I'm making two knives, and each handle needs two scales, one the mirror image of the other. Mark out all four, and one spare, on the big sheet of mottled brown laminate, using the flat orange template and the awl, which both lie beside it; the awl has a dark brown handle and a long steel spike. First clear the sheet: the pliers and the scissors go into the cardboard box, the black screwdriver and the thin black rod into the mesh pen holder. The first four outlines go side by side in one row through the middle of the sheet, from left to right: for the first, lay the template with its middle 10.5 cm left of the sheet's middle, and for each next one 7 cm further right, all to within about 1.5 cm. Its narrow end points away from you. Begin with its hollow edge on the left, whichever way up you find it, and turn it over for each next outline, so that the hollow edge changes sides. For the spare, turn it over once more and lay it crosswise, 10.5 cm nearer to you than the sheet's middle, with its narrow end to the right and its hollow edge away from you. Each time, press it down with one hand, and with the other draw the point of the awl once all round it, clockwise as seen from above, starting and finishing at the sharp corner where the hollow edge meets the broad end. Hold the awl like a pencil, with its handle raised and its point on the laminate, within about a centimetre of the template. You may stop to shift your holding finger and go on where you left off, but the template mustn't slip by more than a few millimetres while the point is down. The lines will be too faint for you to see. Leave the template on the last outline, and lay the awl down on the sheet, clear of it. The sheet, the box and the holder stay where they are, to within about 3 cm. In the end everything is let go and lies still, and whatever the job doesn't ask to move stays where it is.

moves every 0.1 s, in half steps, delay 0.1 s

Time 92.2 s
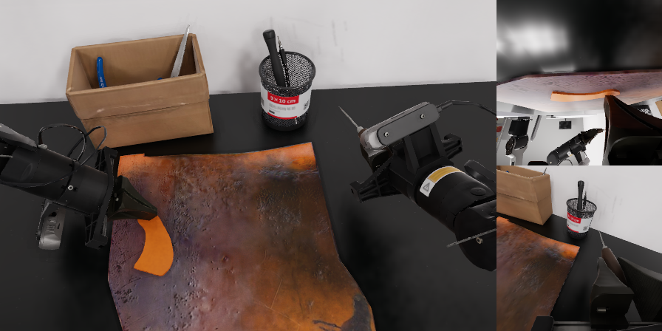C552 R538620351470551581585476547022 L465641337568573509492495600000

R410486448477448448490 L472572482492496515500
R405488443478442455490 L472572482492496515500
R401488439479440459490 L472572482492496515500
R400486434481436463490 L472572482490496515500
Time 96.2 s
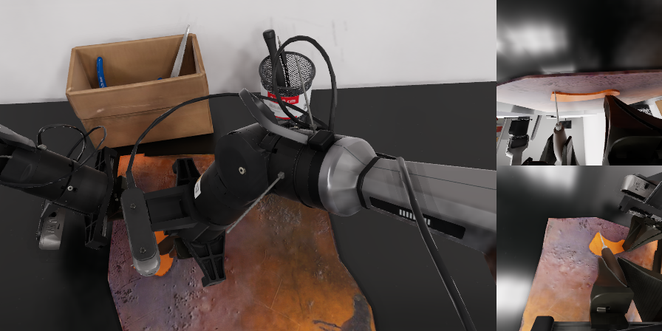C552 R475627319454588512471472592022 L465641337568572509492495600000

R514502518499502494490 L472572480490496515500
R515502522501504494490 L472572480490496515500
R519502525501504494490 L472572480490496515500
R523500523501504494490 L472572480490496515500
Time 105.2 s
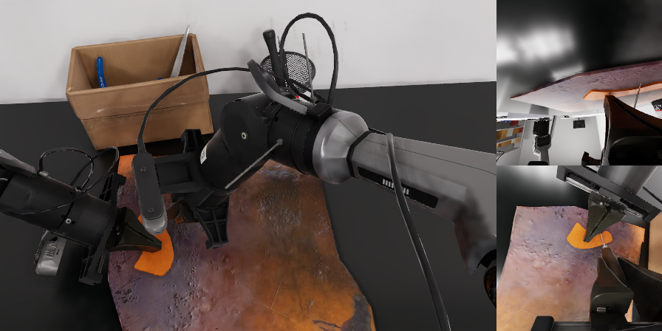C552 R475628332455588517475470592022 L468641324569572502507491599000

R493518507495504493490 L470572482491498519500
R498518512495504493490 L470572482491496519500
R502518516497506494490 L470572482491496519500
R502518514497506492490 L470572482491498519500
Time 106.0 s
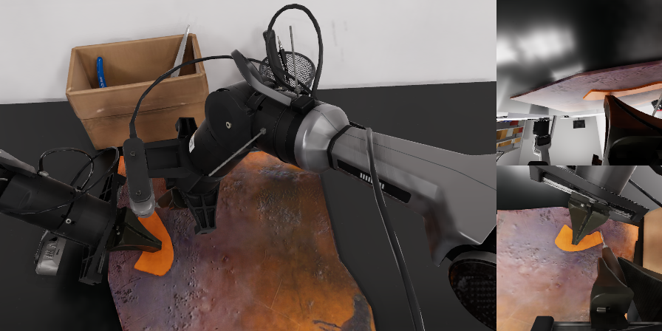C552 R474628337457588519479470593022 L468641324569572502507491599000

R524510519499506494490 L470572482491498519500
R526508518499506496490 L470572482491496519500
R524504517499506496490 L470572482491496519500
R528506514499508496490 L470572482491498519500
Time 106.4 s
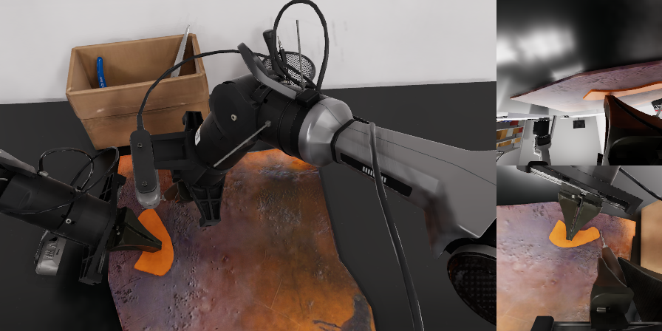C552 R476628340458589520481470594022 L468641324569572502507491599000

R531506510499508496490 L470572482491498519500
R533506506499508496490 L470572482491496519500
R528506500501506496490 L470572482491496519500
R525506491 L470572482491498519500
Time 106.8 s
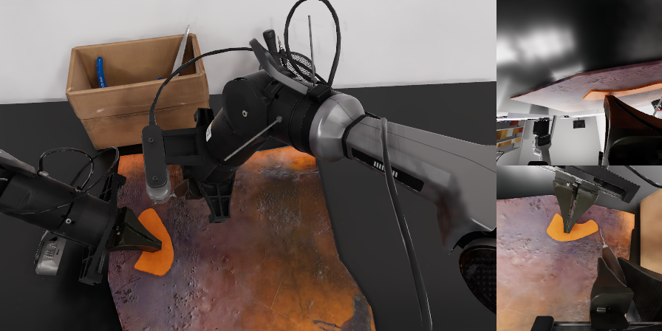C552 R480628340459589521484471594022 L468641324569572502507491599000

R522506487 L470572482491498519500
R518506482498504498490 L470572482491498519500
R515506480 L470572482491496519500
R513506478498504498490 L470572482491496519500
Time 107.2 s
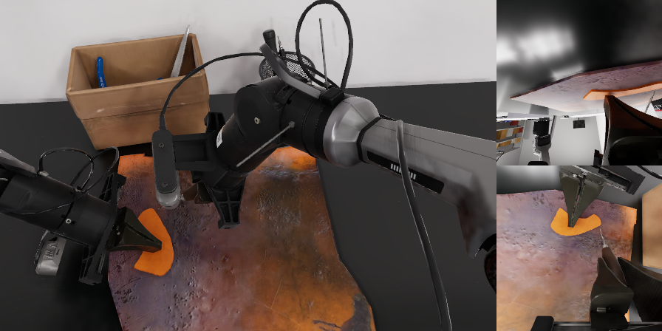C552 R483628338460589522486471595022 L468641324569572502507491599000

R509508475498504498490 L470572482491498519500
R507506481 L470572482491498519500
R507506481500504498490 L470572482491496519500
R511506479 L470572482491496519500
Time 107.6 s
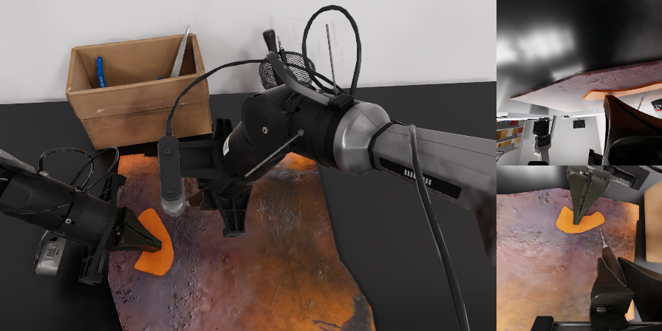C552 R484628336461589522488471595022 L468641324569572502507491599000

R513506476501504496490 L470572482491498519500
R513506476499504496490 L470572482491498519500
R509506481 L470572482491496519500
R509506481498504498490 L470572482491496519500
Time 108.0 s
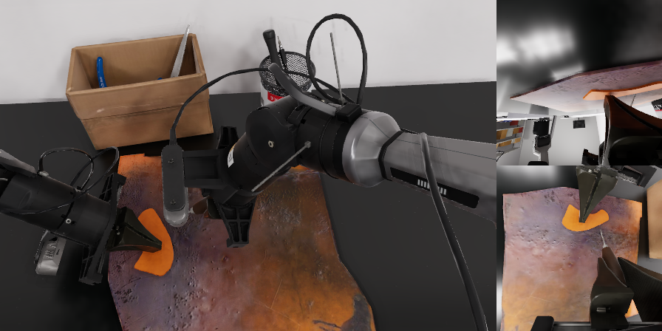C552 R486628332462589523490471595022 L468641324569572502507491599000

R511506479 L470572482491498519500
R513506478500504498490 L470572482491498519500
R513506478501504496490 L470572482491498519500
R508506483 L470572482491498519500
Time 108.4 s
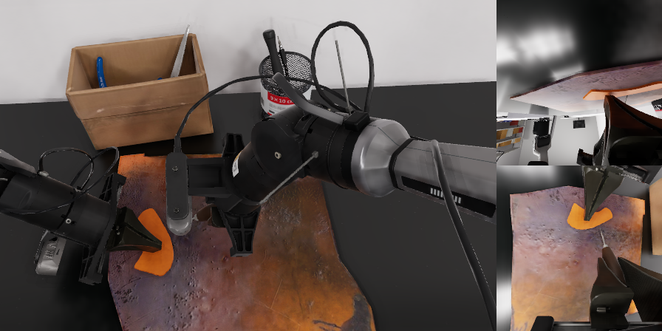C552 R488628330462589524492471595022 L468641324569572502507491599000

R508506483498504498490 L470572482491496519500
R509508479 L470572480491496519500
R511508475498504498490 L470572482491498519500
R512508473501504496490 L470572482491498519500
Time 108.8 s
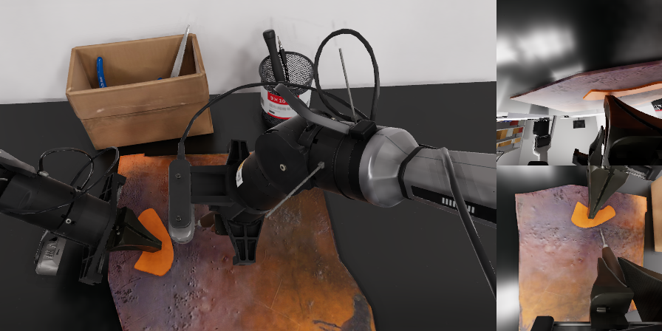C552 R489628327463589525494471596022 L468641324569572502507491599000

R509506481 L470572482491498519500
R507506481499504496490 L470572482491498519500
R507506479 L470572482491496519500
R510508473498504498490 L470574480491496519500
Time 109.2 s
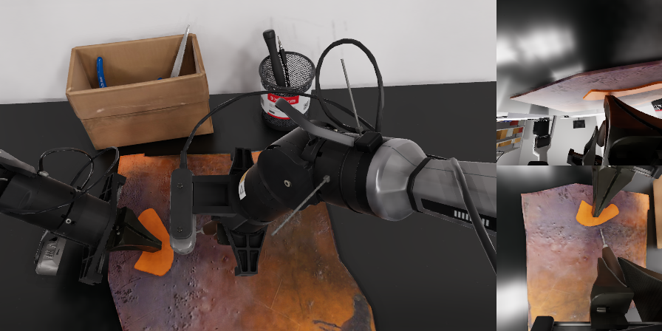C552 R490628324464590526496471596022 L468641324569572502507491599000

R510508473 L470572482491498519500
R507508481 L470572482491498519500
R505506480500504498490 L470572482491498519500
R505506476 L470572482491498519500
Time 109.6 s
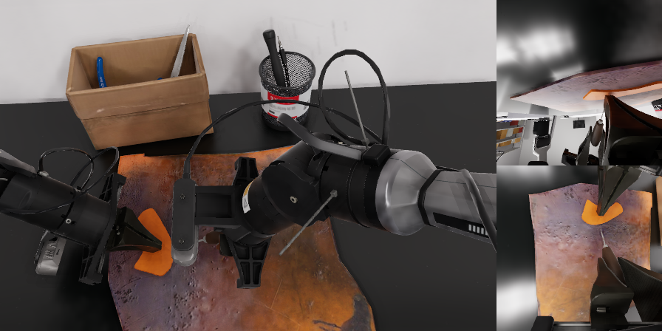C552 R491628321464590527498471596022 L468641324569572502507491599000

R506506473498504498490 L470572482491496519500
R506506473499504496490 L470572480491496519500
R505506478 L470572482491498519500
R505506478 L470572482491498519500
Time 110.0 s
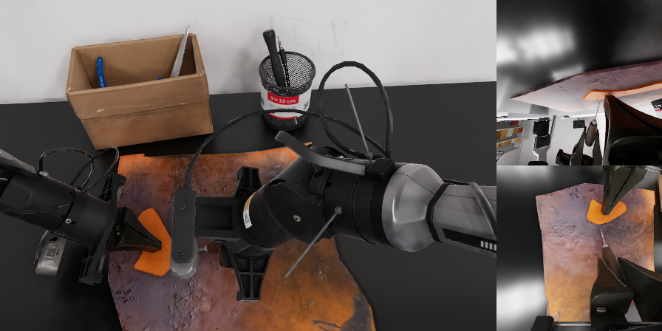C552 R491628317465590527500471596022 L468641324569572502507491599000

R503508478500504498490 L470572482491496519500
R501508474 L470572482491496519500
R500508472498504498490 L470572482491498519500
R501506478 L470572482491498519500
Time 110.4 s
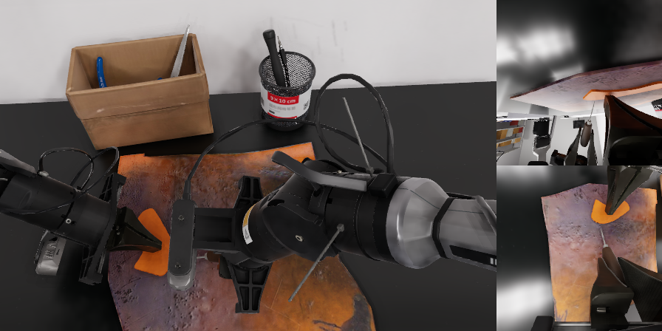C552 R491628314466590528502471596022 L468641324569572502507491599000

R497504479498504498490 L470572482491498519500
R495504479 L470572482491498519500
R491502477501504496490 L470572482491496519500
R491500477501504496490 L470572480491496519500
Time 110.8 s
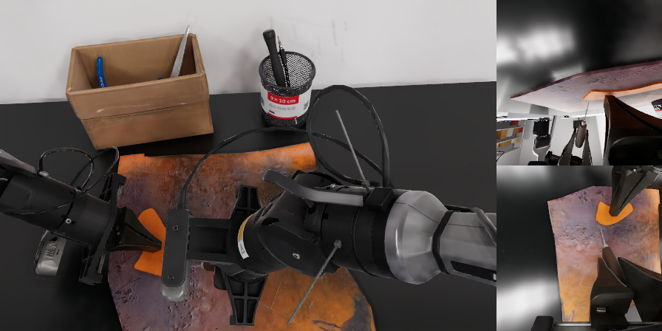C552 R490628311466590529504471596022 L468641324569572502507491599000

R494500483 L470572480491498519500
R494504485499504496490 L470572482491498519500
R492508485499504496490 L470572482491498519500
R490512485499504494490 L470572482491496519500
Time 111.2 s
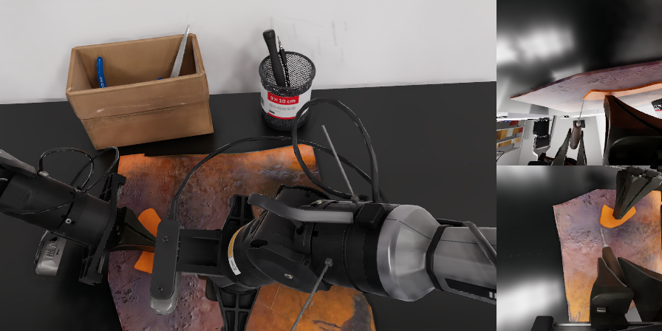C552 R488628309467590529506471596022 L468641324569572502507491599000

R488514484497504494490 L470572482491496519500
R485514492497506494490 L470572482491498519500
R482514496499506494490 L470572482491498519500
R480514497499506494490 L470572482491498519500
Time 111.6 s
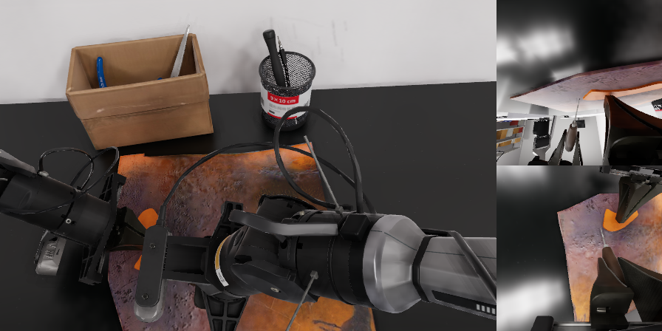C552 R485628307468590530509471595022 L468641324569572502507491599000

R486514498499504494490 L470572482491496519500
R486514500499504494490 L470572482491498519500
R485514504499504494490 L470572482491498519500
R483514504499504494490 L470572482491498519500
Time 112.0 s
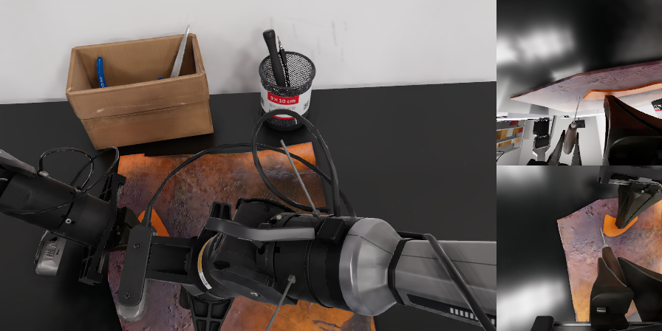C552 R482628307469590530510471595022 L468641324569572502507491599000

R483514504499504494490 L470574480491496519500
R484512502499506494490 L470572480491496519500
R482512502499506494490 L470572482491498519500
R482514502499506494490 L470572482491498519500
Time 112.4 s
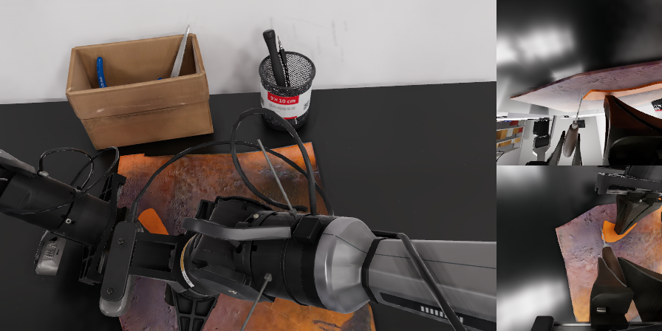C552 R478628308470590531513472595022 L468641324569572502507491599000

R484514502499504494490 L470572482491498519500
R489514509501506494490 L470572482491498519500
R492516515501506494490 L470572482491496519500
R496516518499508494490 L470574480491496519500
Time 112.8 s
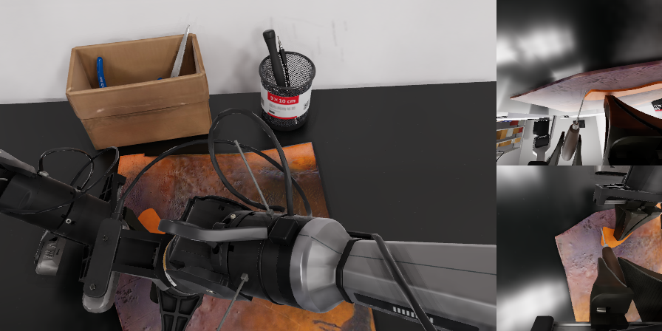C552 R475628309471590532515471595022 L468641324569572502507491599000

R500516512499506494490 L470572482491498519500
R507516511499502494490 L470572482491498519500
R510516513497500494490 L470572482491498519500
R507510511499500496490 L470572482491498519500
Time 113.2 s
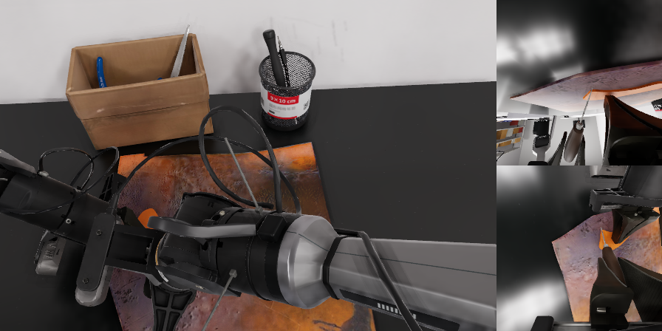C552 R474628310471590532516471594022 L468641324569572502507491599000

R501504506500500500490 L470572480491498519500
R502504502 L470572480491496519500
R502506502 L470572480491498519500
R502506502 L470572482491498519500
R502506502 L470572482491498519500
R502506502 L470572482491496519500
R502506502 L470572482491498519500
R502504502 L470572482491498519500
R502504502 L470572482491498519500
R502504502 L470572480491496519500
R502504500 L470572480491498519500
R502504502 L470572482491498519500
R502504500 L470572482491496519500
L470572482491498519500
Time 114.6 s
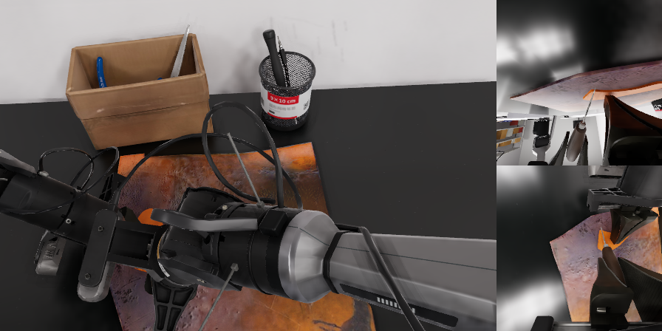C552 R474629311471590532516471594022 L468641324569572502507491599000

L470572482491498519500
L470572482491498519500
L470572482491496519500
L470572482491498519500
R502488500 L470572482491498519500
R502474500 L470572482491498519500
R502466500 L489524491491498519500
R502458500 L506476503491496519500
R513446492 L504466499492498517500
R526438485 L501458496496498512500
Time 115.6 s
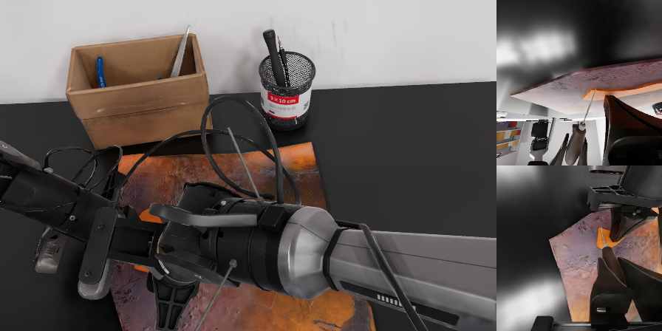C552 R475627311473591532516472595022 L468640324563577499507495600000

R546422476 L500464498
R562414470 L501478496
R573420496504510519490 L501490496
R577430524507522535490 L501494496
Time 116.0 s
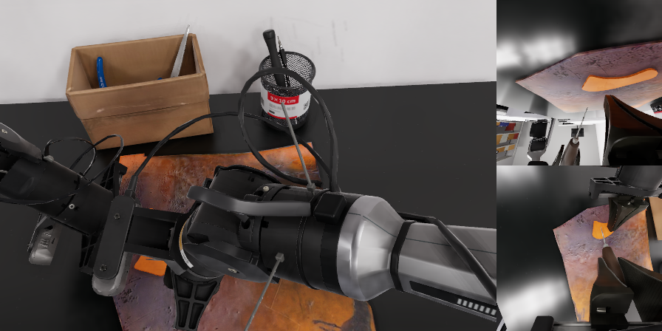C552 R485616308471590533517471594022 L468636324562578500506495600000

R576464563508534545490 L499484494507514511514
R573488586509542552490 L497472492515526520508
R576508597510546550490 L493472491523544537515
R580514599512546548490 L487480492528554550509
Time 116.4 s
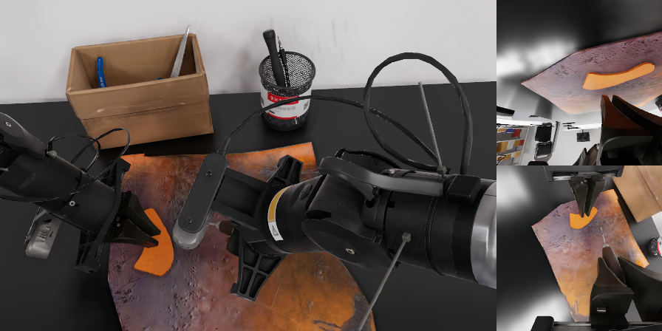C552 R500617320461581543543474587022 L468633323555583499518489598012

R584514596512546546490 L482490502531560558518
R588512594514546544490 L476498513532562563512
R595516589517546541490 L477496533536560563518
R602522586517546537490 L480494548540560562513
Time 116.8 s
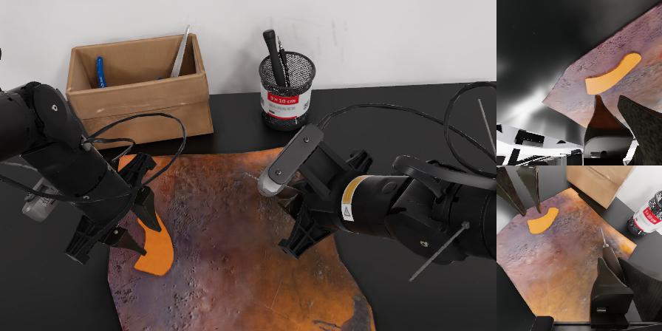C552 R516622334458570558570484570022 L465633323525597497556488582035

R610524583520546533490 L486492561541558558517
R614524582520546533490 L493496566539556556511
R610528581520546533490 L499508554528544544510
R606532581520544531490 L502520543520534535505
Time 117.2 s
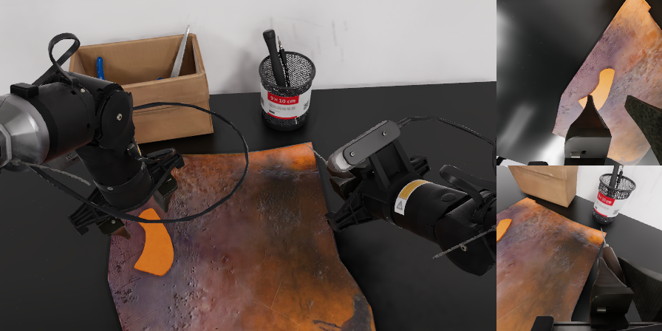C552 R535630346466559573587491548022 L464632331497599513582495557054

R579536577519534525490 L501518526510518519500
R553538574516524518490 L500510518507508509500
R523530557513514512490 L500502512506502503500
R504518545511508509490 L503500510
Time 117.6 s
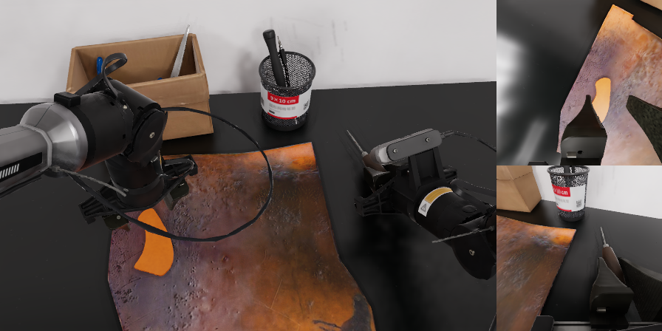C552 R546640356472552581594498533022 L463635333490598516586501551056

R498510530509504505490 L503500510
R497506522509502505490 L503500508
R498498516508502503490 L501500508
R501498510 L501500504
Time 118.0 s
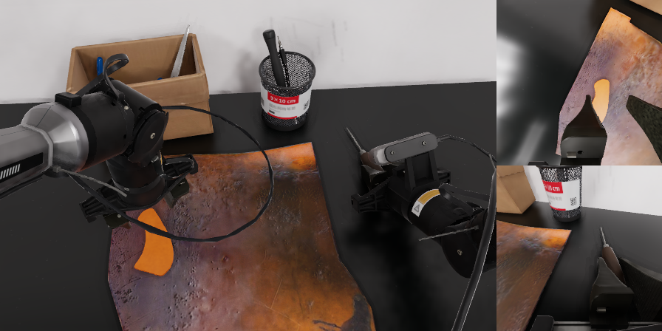C552 R546642359472548583594499533022 L464634334490598518586500551056

R501498508502502500525
R501498506502502500525
R501498506502502500520
R501492508
